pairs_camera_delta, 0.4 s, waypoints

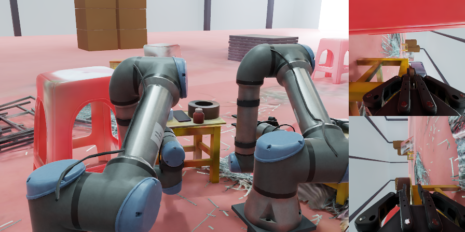R 267 19 1476, -47 -25 85, 0 96 29, 34. L -62 44 1402, -21 -28 94, 0 -96 -29, 9. Camera 730, 0 -96 -29

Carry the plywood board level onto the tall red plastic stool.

R: position x=+0 y=+0 z=+0 rotation rx=+0.0 ry=+0.1 rz=+0.0 grip=-1 | L: position x=+4 y=+0 z=-7 rotation rx=+0.2 ry=-0.1 rz=-0.1 grip=-9
